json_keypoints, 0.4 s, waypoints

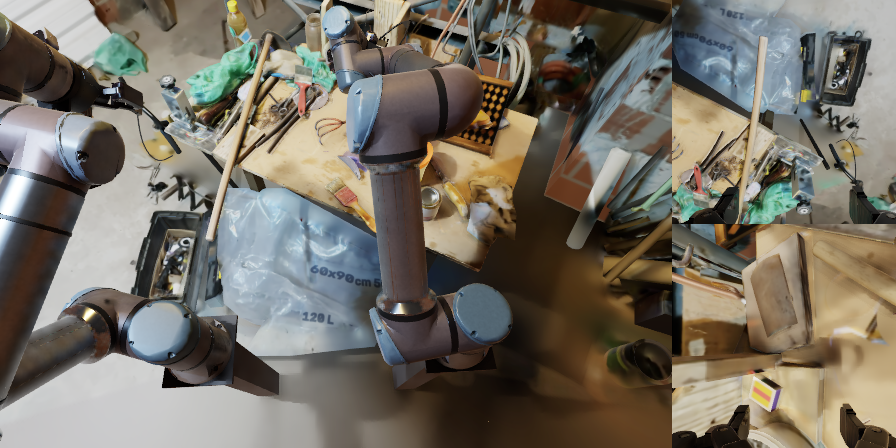R 823 -170 114, 46 -34 -82, -69 45 -57, 74. L 372 371 426, 47 1 -88, 0 100 1, 87. Camera -177 -30 962, 47 -1 -89, -5 -100 -2
{"right": {"points": [768.4, -129.5, 212.9, 855.5, -191.3, 140.8, 790.7, -149.1, 87.5]}, "left": {"points": [315.8, 370.5, 532.2, 371.6, 425.2, 426.4, 372.1, 317.7, 425.7]}}

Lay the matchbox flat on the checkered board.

{"right": {"points": [860.0, -166.1, 185.2, 951.2, -233.7, 124.3, 895.7, -189.0, 63.6]}, "left": {"points": [315.8, 370.5, 532.2, 371.6, 425.2, 426.4, 372.1, 317.6, 425.7]}}
